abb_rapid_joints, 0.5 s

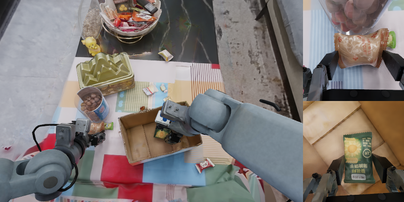R joints 78 68 -125 105 95 -25 -33, 445 -99 53, 5 25 -97, 97 -25 -1, 49. L joints 117 38 -70 -131 -144 1 -54, 448 181 19, 54 -2 -84, -3 -100 0, 71. Camera 289 -48 706, 40 2 -92, 6 -100 0
T_ROB_R: MoveAbsJ [78.0,67.8,-125.2,104.9,95.0,-25.2,-33.0], vmax, fine, tool0;
T_ROB_R: g_MoveTo 49.3;
T_ROB_L: MoveAbsJ [116.6,38.2,-69.7,-131.0,-144.1,1.0,-54.0], vmax, fine, tool0;
T_ROB_L: g_MoveTo 70.5;

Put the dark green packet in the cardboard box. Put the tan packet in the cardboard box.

T_ROB_R: MoveAbsJ [76.9,69.1,-125.9,104.7,95.9,-23.6,-31.8], vmax, fine, tool0;
T_ROB_R: g_MoveTo 65.4;
T_ROB_L: g_MoveTo 68.8;
